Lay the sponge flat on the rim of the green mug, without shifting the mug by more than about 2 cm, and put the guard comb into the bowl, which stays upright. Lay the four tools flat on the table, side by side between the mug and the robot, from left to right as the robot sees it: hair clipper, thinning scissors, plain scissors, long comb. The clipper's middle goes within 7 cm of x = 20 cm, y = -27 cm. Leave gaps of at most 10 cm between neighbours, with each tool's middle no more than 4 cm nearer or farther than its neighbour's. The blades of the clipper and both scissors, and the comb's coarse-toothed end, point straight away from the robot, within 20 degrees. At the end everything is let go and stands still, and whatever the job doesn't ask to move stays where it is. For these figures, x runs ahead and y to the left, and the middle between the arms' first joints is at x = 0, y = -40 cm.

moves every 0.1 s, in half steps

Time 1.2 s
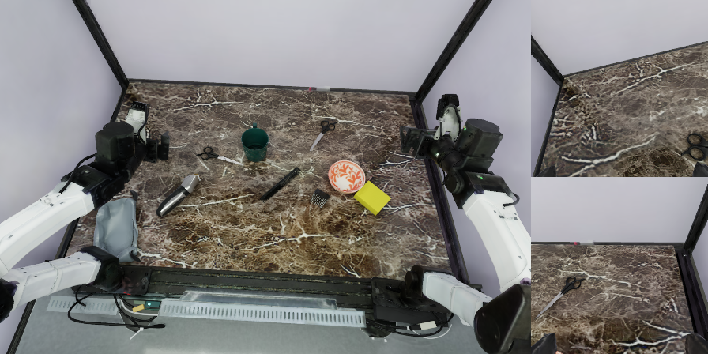C561 R602655371494545589600507503092 L424663375502543590598519489092

R482512493492506500481
R463526484486512501481
R430548469472522501487
R414564456464532502500
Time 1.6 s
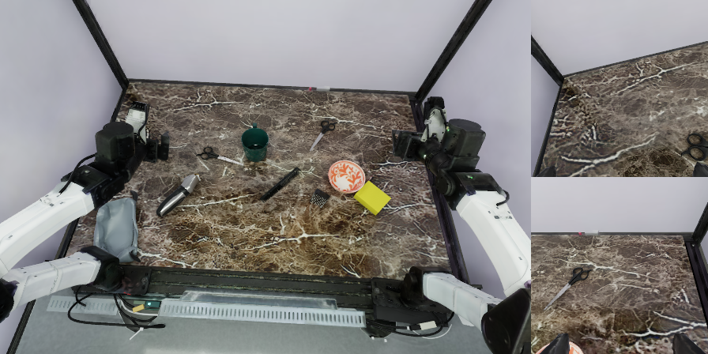C561 R592659369494551586600508503073 L424663375502543590598519489092

R409576446456544502500
R419580444452554500500
R427576447452560500500
R429570447454562500500
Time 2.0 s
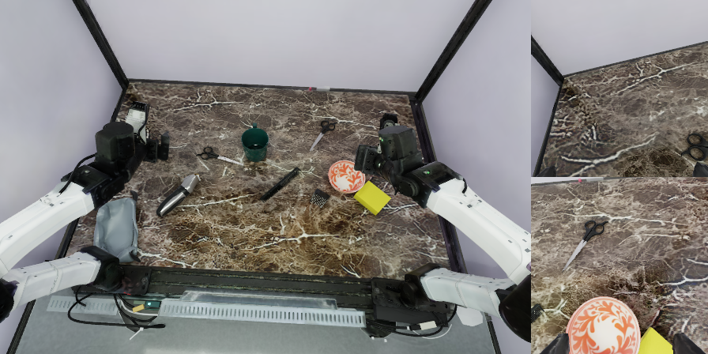C561 R572672362503572569599506489073 L424663375502543590598519489092

R429568445456562502500
R427568441456562502500
R423570440456558504500
R419570436456556504500
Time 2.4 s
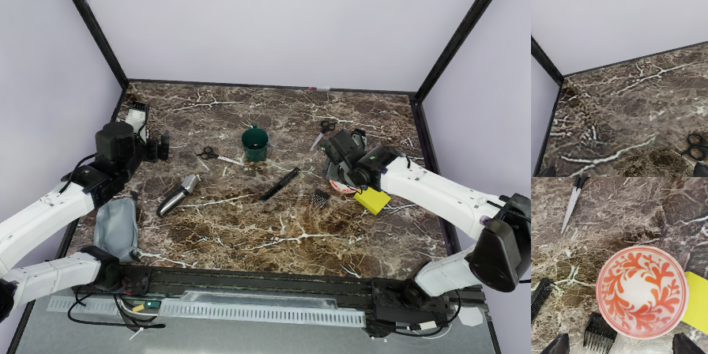C561 R556685355515586548594503467073 L424663375502543590598519489092

R427574439458550504500
R429578439460546506500
R458574452470534505500
R480564465482524503500
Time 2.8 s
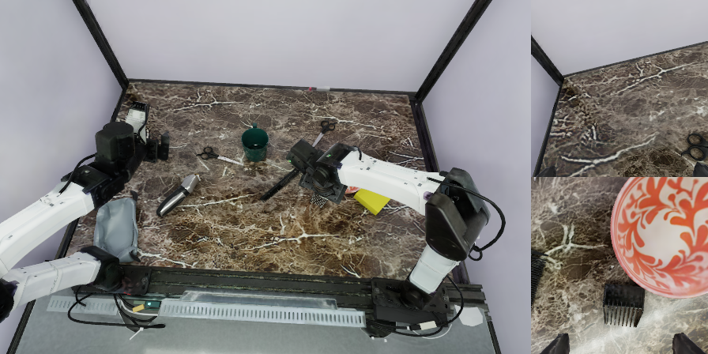C561 R545697349519594529587497451073 L424663375502543590598519489092

R497536478492514502500
R503518486496508500500
R501510488
R502506490
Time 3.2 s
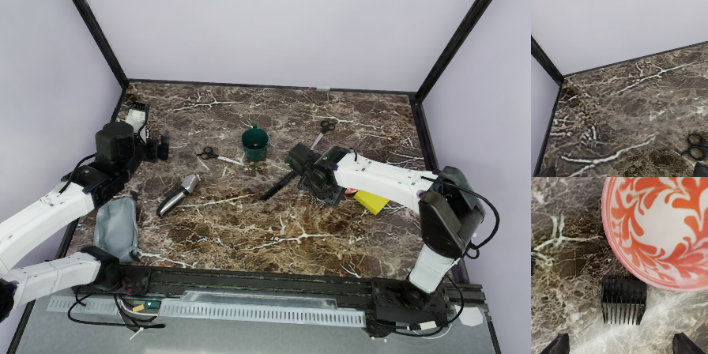C561 R544700348519594527585498447073 L424663375502543590598519489092

R504506490
R504506490
R506506490
R506504490
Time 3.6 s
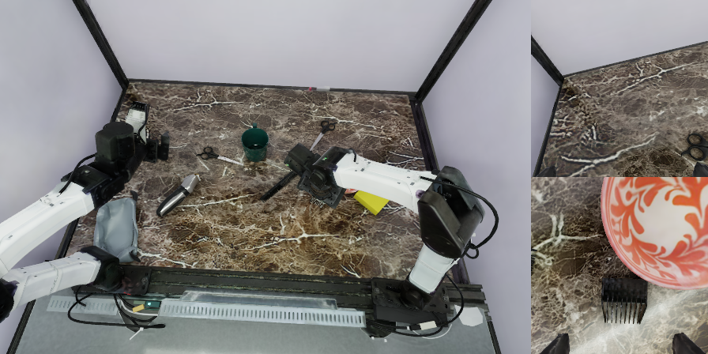C561 R544700348519594527584498446073 L424663375502543590598519489092

R506502492
R506502494
R506502496
R504500498
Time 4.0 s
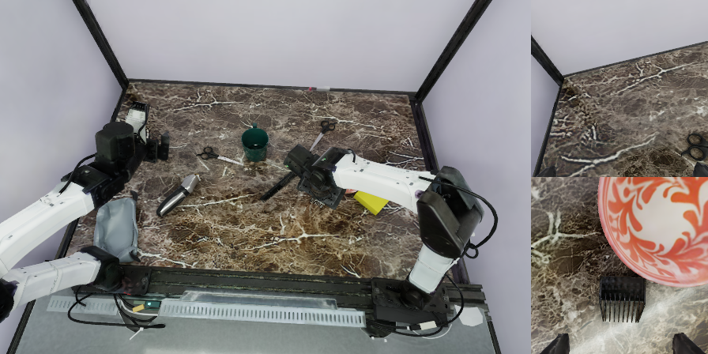C561 R544701347520594526584497446073 L424663375502543590598519489092

hold
hold
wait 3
R502504504
R504510508502502500500
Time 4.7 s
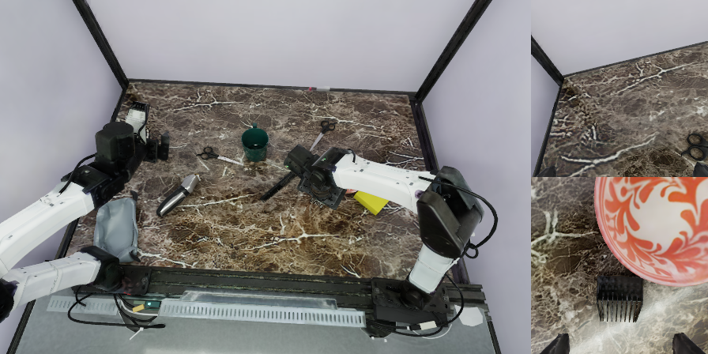C561 R545701347520595526584497446073 L424663375502543590598519489092

R504514510
R507518512
R505518516
R505516520504504502500
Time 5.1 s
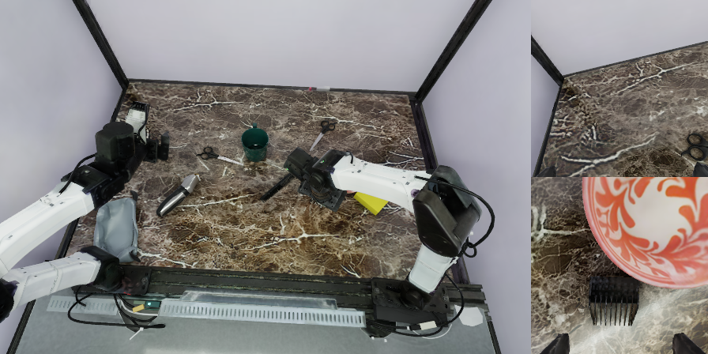C561 R545703346522595524584495446073 L424663375502543590598519489092

R503516522504504502500
R505516524504504504500
R507518524504504504500
R509516524504504504500
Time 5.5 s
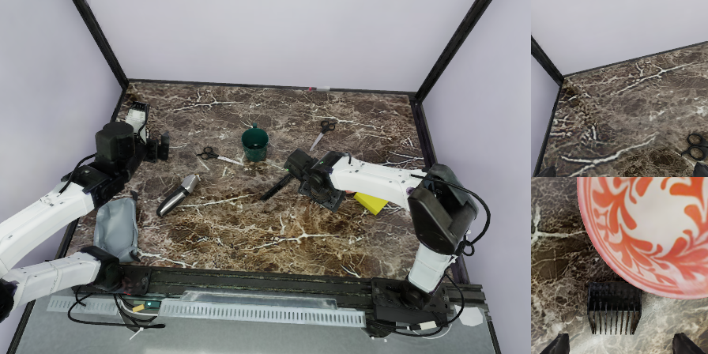C561 R546706347522595524584495445073 L424663375502543590598519489092

R505516522
R503518520
R503518518
R503520516
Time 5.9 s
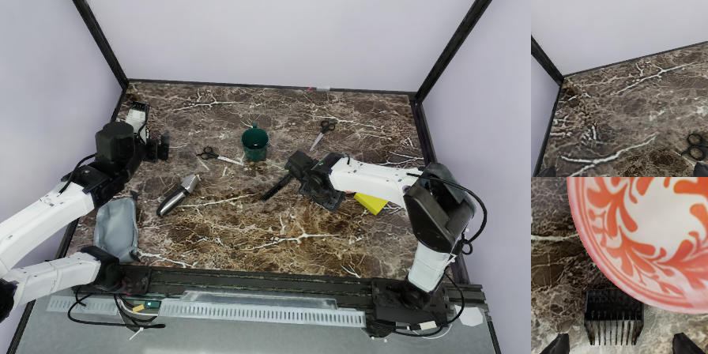C561 R546709347522595524583495445073 L424663375502543590598519489092

R501520516
R501520516
R501520516
R501518516
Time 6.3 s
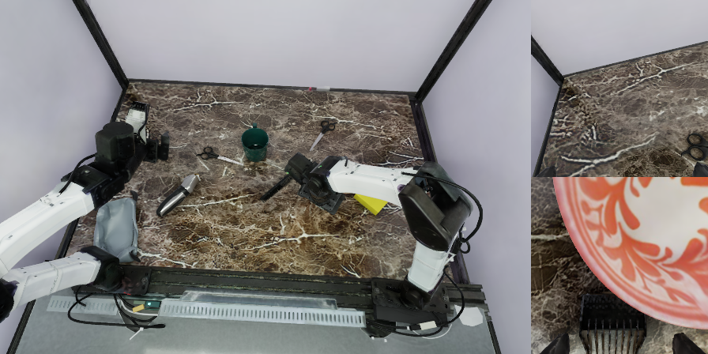C561 R547712347522595524583495445073 L424663375502543590598519489092

R501518516
R501516516
R501518516
R501518516
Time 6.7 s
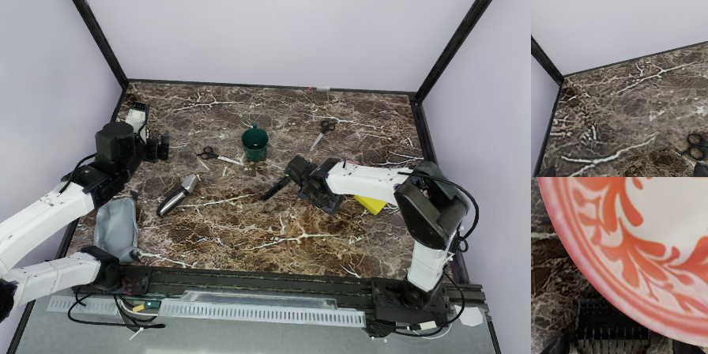C561 R546714347522595524583495445073 L424663375502543590598519489092

R501520516
R501522516
R503526514
R500500500
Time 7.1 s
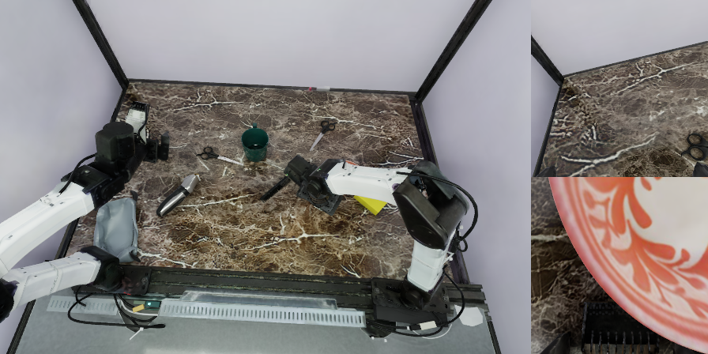C561 R546715348521594526583497445073 L424663375502543590598519489092

R500500500
hold
R504500502
R502498504
R502496504
R502496504500500500460
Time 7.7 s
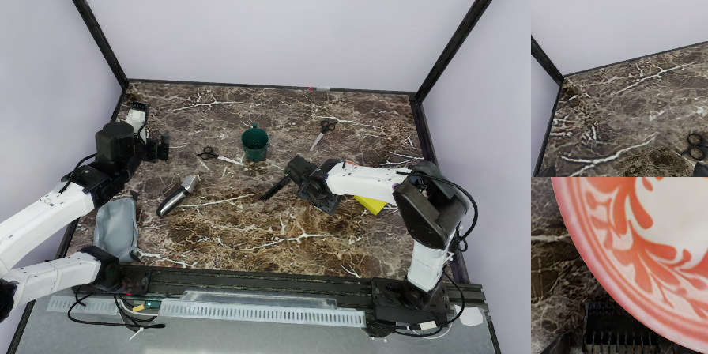C561 R546715348520594526583497445066 L424663375502543590598519489092

R502496502500500500460
R502496502500500500460
R502496504500500500460
R502498504500500500460
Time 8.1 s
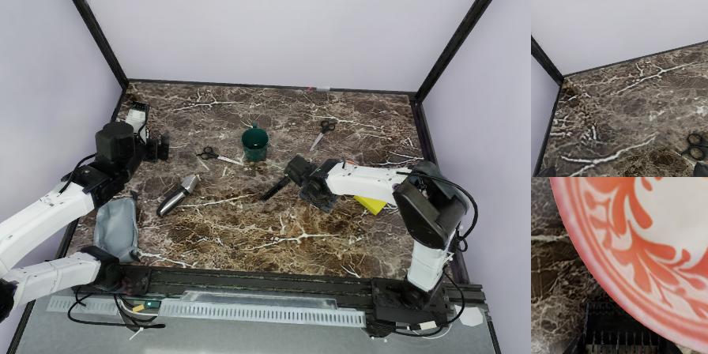C561 R546715348521594526583497445049 L424663375502543590598519489092

R500498502500500500460
hold
hold
hold
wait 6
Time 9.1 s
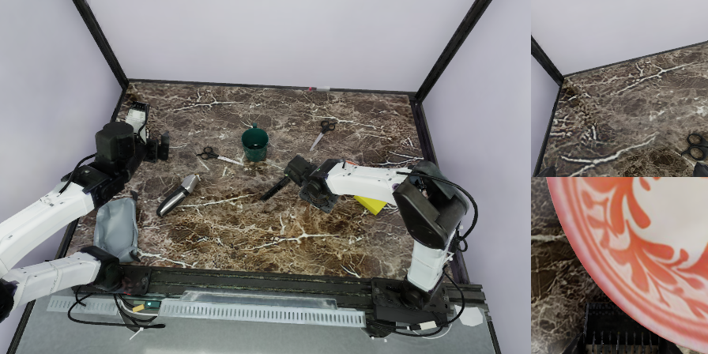C561 R546715348521594526583496445049 L424663375502543590598519489092

R498498502
R498498504
R496498504
R496498504
R496498504
hold
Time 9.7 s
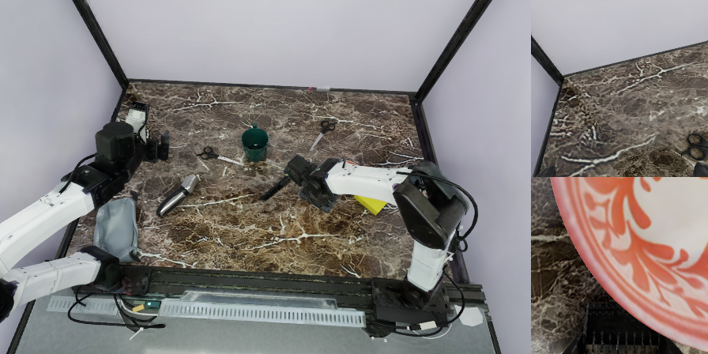C561 R546714348521594526583497445049 L424663375502543590598519489092

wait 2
R492496498
R488492495
R484490493
R486490491
R489468486
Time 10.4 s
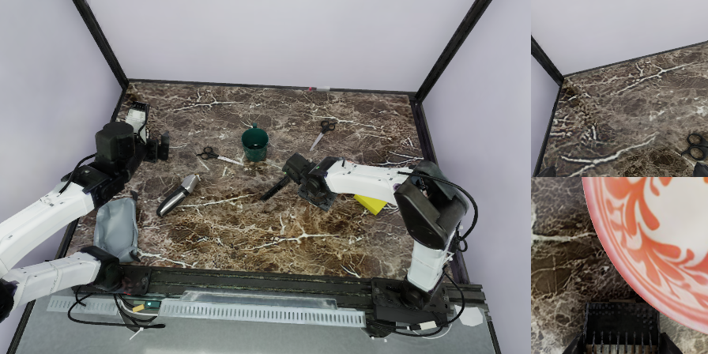C561 R544713349520594526583498445049 L424663375502543590598519489092

R493446488
R497404488
R502366490
R508334492
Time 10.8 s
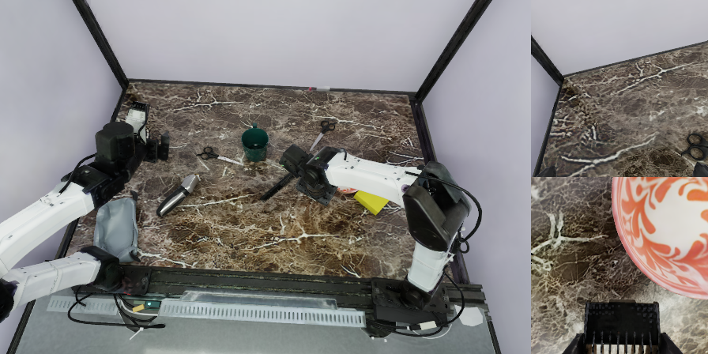C561 R542701350520594526583497445049 L424663375502543590598519489092

R517322489498502502490
R550338498490500502490
R582358506482500501490
R615424524474498503490
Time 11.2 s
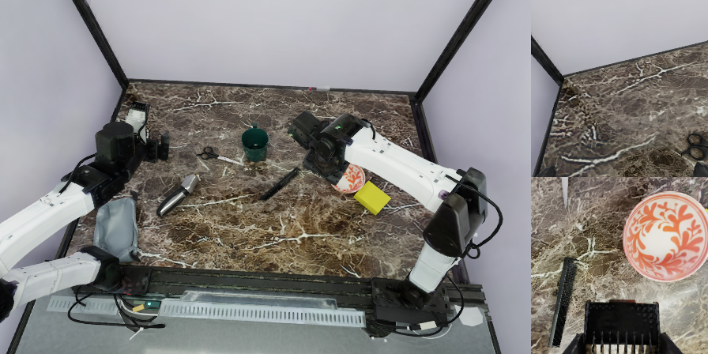C561 R546677354516595526583502444049 L424663375502543590598519489092

R632476538470494507490
R612550529472490507490
R579598520476484509490
R532634506485484511490
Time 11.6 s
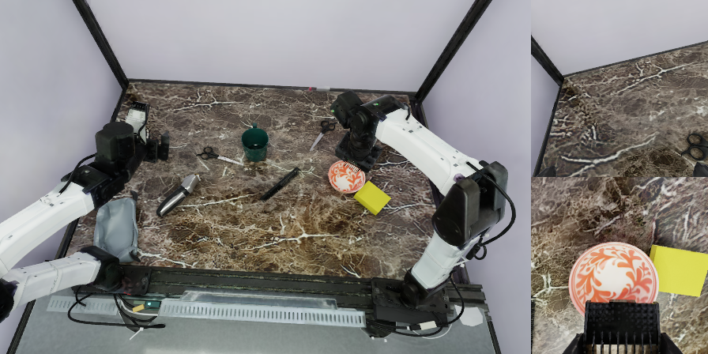C561 R566683360517598511581493441049 L424663375502543590598519489092

R498642508497484512490
R483624517505488512490
R481608521509492512490
R479578523508496510490
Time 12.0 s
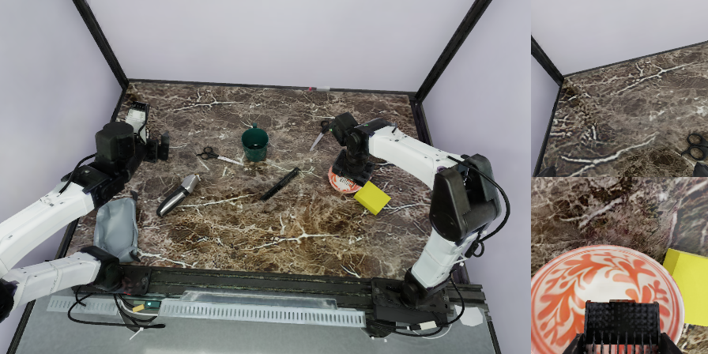C561 R566701359514599508584493446049 L424663375502543590598519489092

R483558519508498510490
R487534515506498508490
R492524506504498506490
R494516500
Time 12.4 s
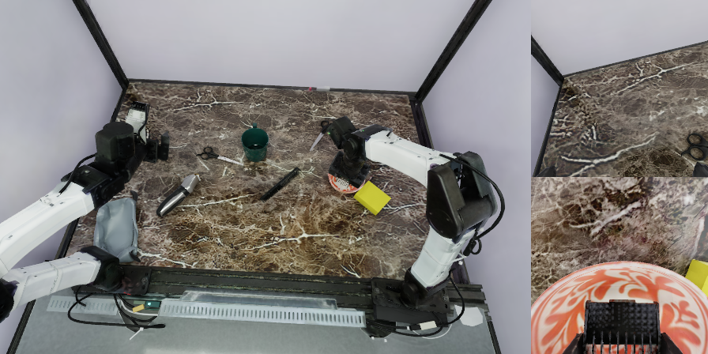C561 R565705361512599512584497446049 L424663375502543590598519489092

R498514498
R498514494
R500514494
R500512494
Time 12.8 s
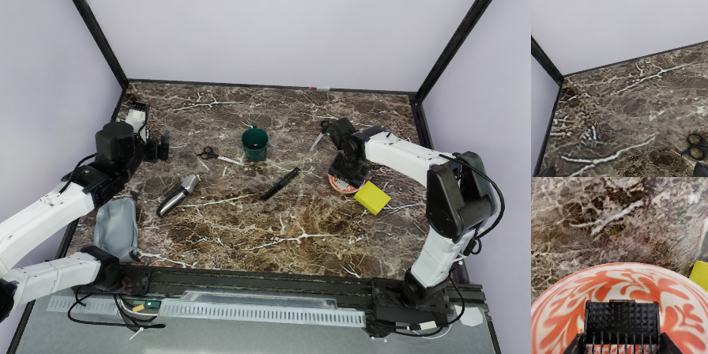C561 R565707361511599512584497447049 L424663375502543590598519489092

R500508496
R498504500
hold
hold
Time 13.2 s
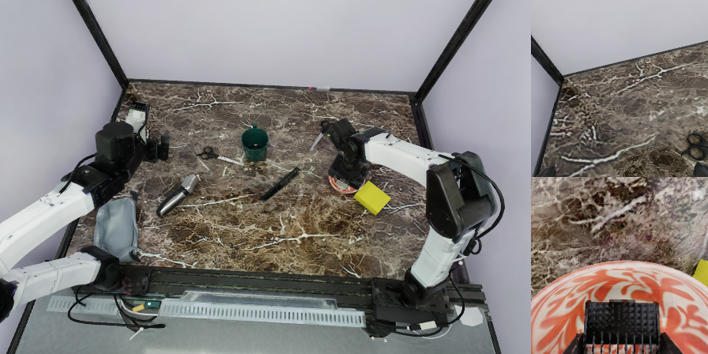C561 R565707361510599512585498447049 L424663375502543590598519489092

hold
hold
R502500500500500498514
R502500500500500498509
R502498500500500500509
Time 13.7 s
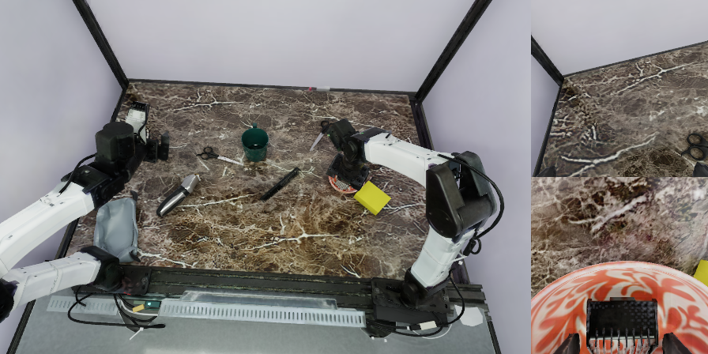C561 R565707361510599512585498447058 L424663375502543590598519489092

hold
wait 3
R502474500
R502448500
R490404494498502500500
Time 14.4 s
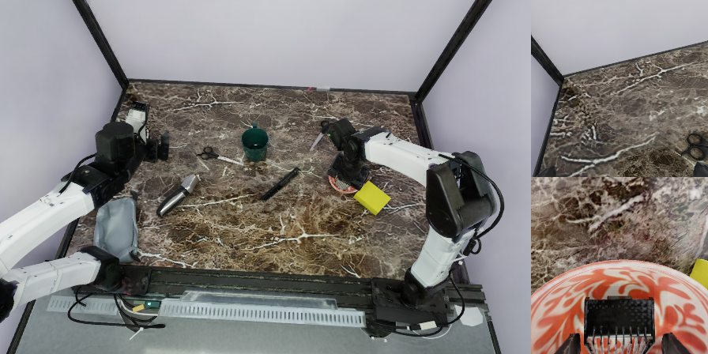C561 R565706360511599510585496447058 L424663375502543590598519489092

R476364493500504502500
R435374475496512506491
R401402447490520508491
R369458434484524509494
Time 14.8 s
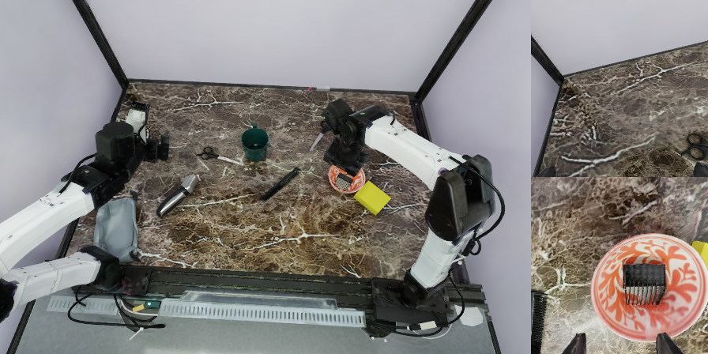C561 R555689361508599512583501445049 L424663375502543590598519489092

R355502437478528509500
R358544469476532507500
R363562493480534507500
R368560510484532509500
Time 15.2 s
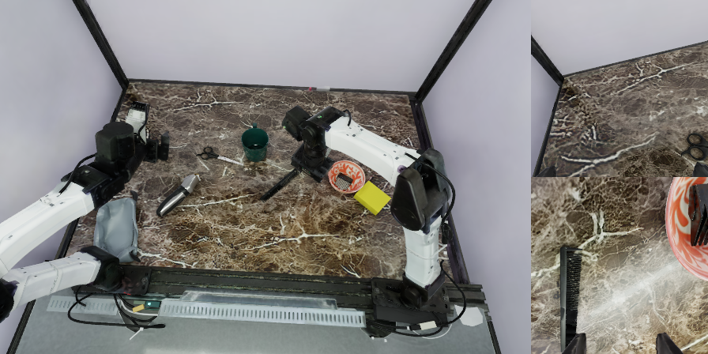C561 R533696359505600503578498437049 L424663375502543590598519489092

R370552512488528509500
R392536507490522508500
R414526500490518506500
R453510486490514502500
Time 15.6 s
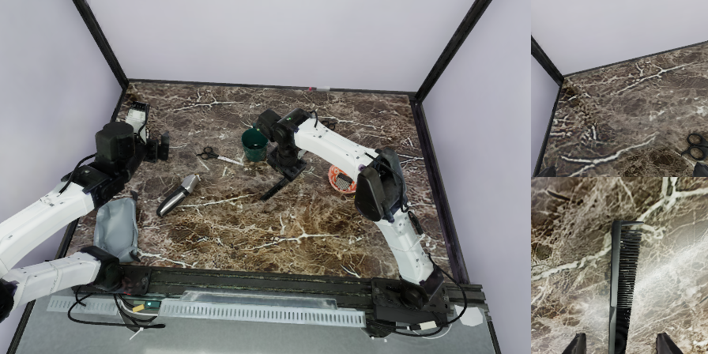C561 R517704363501600500572500430049 L424663375502543590598519489092

R477498483492510500500
R493492478494508498500
R493490480496504498500
R491490482
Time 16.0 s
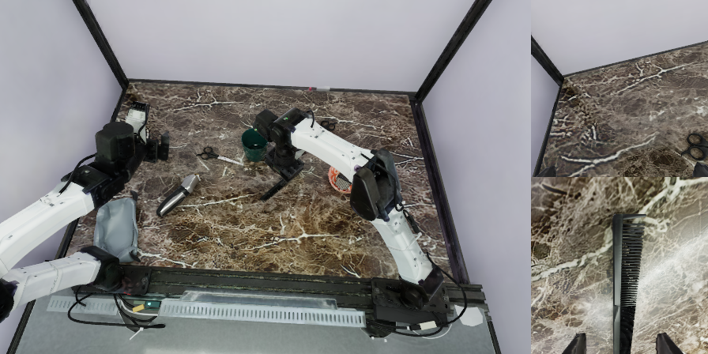C561 R516705363501600498570498428049 L424663375502543590598519489092

R491490484
R491492486
R494494490
R496496496
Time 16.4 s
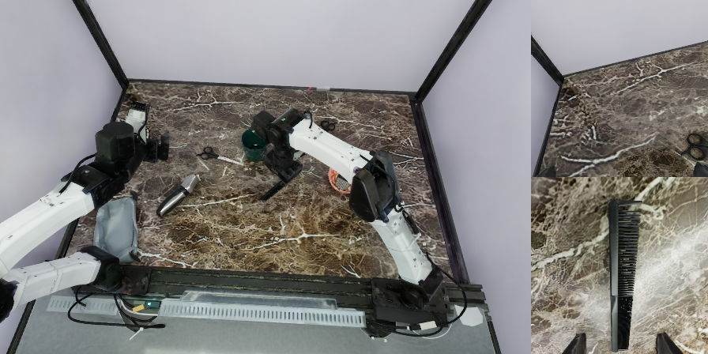C561 R515704361501600497569497428049 L424663375502543590598519489092

hold
hold
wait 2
R498526498500502500500
R496548496
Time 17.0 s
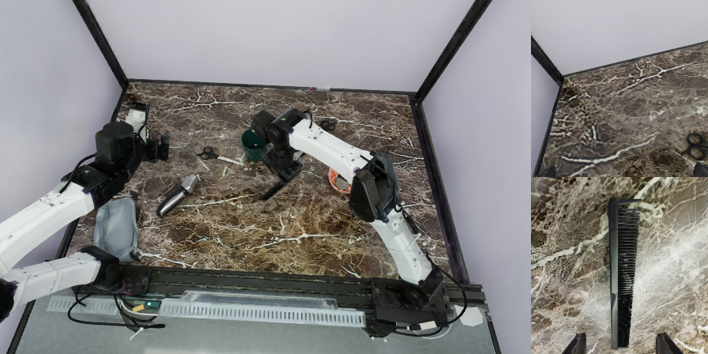C561 R515704361502600497569497428049 L424663375502543590598519489092

R496566496
R494570496502502502500
R488558503504502506500
R488550505506502506500
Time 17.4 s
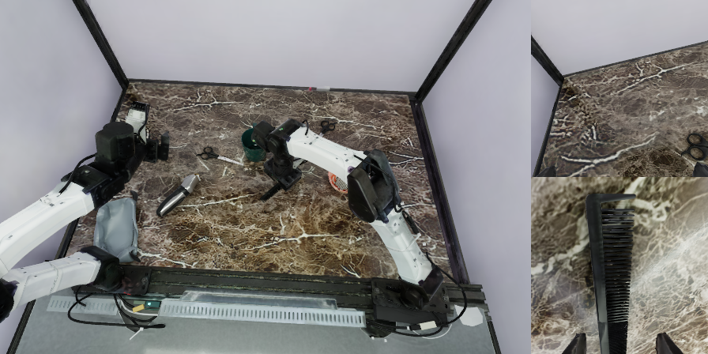C561 R516713359503600496568495427049 L424663375502543590598519489092

R488530507506500506500
R490518506504500504500
R492508504
R494506502
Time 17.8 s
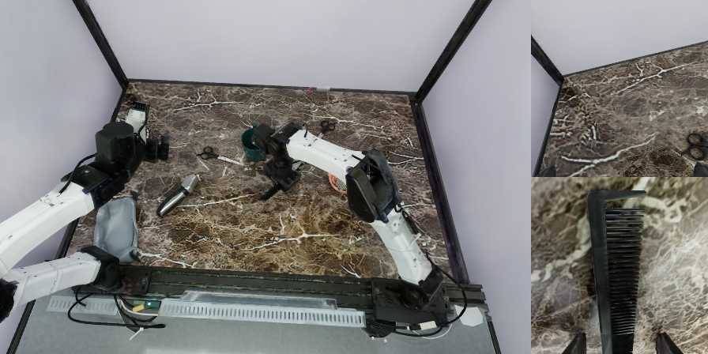C561 R515715360501600497568497427049 L424663375502543590598519489092

R496506502
R496506502
R496506502
R498506500
R500506498
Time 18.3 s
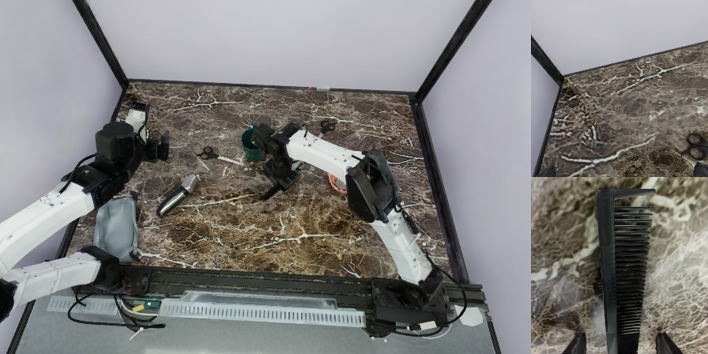C561 R514715360500600498568498427049 L424663375502543590598519489092

R502506498
R504506496
R504506498
R504506498
